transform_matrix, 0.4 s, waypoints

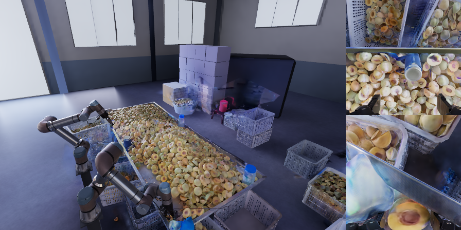R 519 -666 432, 8 -9 -99, -48 87 -12, 71. L 371 369 813, 48 0 -88, -1 100 -1, 88. Camera 106 -1429 1685, 45 79 -41, 87 -50 0
right matrix: -0.876 -0.475 0.080 0.519 -0.481 0.872 -0.090 -0.666 -0.027 -0.118 -0.993 0.432; gripper: 0.071
left matrix: -0.876 -0.010 0.482 0.371 -0.013 1.000 -0.004 0.369 -0.482 -0.009 -0.876 0.813; gripper: 0.088

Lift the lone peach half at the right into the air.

right matrix: -0.876 -0.475 0.079 0.518 -0.481 0.872 -0.088 -0.665 -0.027 -0.115 -0.993 0.430; gripper: 0.072
